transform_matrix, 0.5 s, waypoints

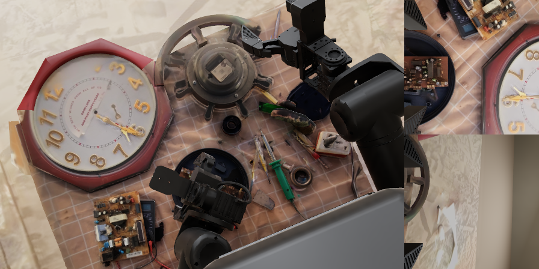R 496 -244 263, 84 11 -54, 15 -99 2, 108. L 218 53 100, 19 17 -97, 70 -72 1, 108. Camera 166 37 992, 17 -7 -98, -38 -92 0
right matrix: 0.530 0.148 0.835 0.496 0.099 -0.989 0.113 -0.244 0.842 0.023 -0.538 0.263; gripper: 0.108
left matrix: 0.692 0.698 0.185 0.218 0.676 -0.716 0.172 0.053 0.253 0.006 -0.967 0.100; gripper: 0.108

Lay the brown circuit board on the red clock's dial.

left matrix: 0.683 0.710 0.174 0.213 0.687 -0.704 0.177 0.045 0.248 -0.001 -0.969 0.100
